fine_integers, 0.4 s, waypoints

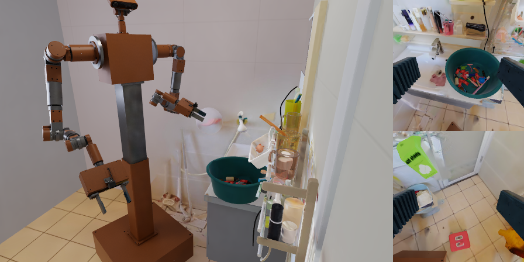R 593 -392 272, 73 -1 -68, 1 -100 2, 88. L 385 257 437, 68 56 -47, 63 -78 -1, 88. Base. Camera 1336 -674 833, -69 64 -34, 68 73 0
59317,-39234,27169,28637,289,12468,8800,38512,25721,43693,-22960,-8030,-13714,8800,0,0,0

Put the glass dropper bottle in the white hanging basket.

59317,-39235,27169,28636,281,12481,8800,38532,25716,43700,-22969,-8021,-13737,8800,1776,783,-391
